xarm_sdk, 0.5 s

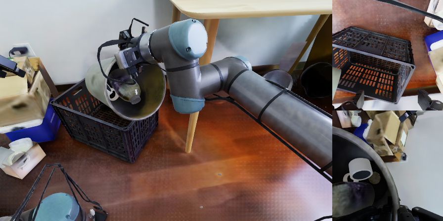R 385 266 595, 47 78 -41, 21 35 91, 5. L 284 636 525, 52 -13 -84, -2 99 -17, 88. Camera -109 -14 850, 72 18 -67, 25 -97 0
right.set_servo_cartesian([385.1, 265.7, 595.1, 114.0, 0.1, 149.0])
right.set_gripper_position(49)
left.set_servo_cartesian([284.3, 636.1, 524.6, -168.9, 30.7, -173.0])
left.set_gripper_position(850)

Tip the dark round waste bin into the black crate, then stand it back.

right.set_servo_cartesian([481.4, 400.1, 540.6, 102.9, -0.1, 143.6])
right.set_gripper_position(3)
left.set_servo_cartesian([284.5, 636.2, 524.7, -168.9, 30.7, -173.0])
